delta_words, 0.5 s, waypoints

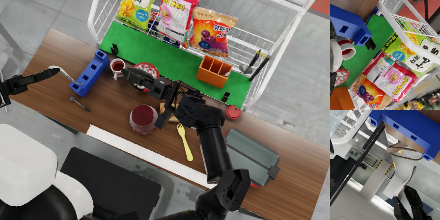R -128 1018 388, -85 14 51, -39 -82 -42, 34. L -380 1042 398, 75 40 52, 58 -77 -25, 42. Camera 1249, 0 97 24, 100 0 0

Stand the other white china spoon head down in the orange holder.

R left 66 near 2 tipaway 5 ccw 8 tipleft 9 open 1 L right 2 up 4 tipnear 29 ccw 15 tipright 21 close 13
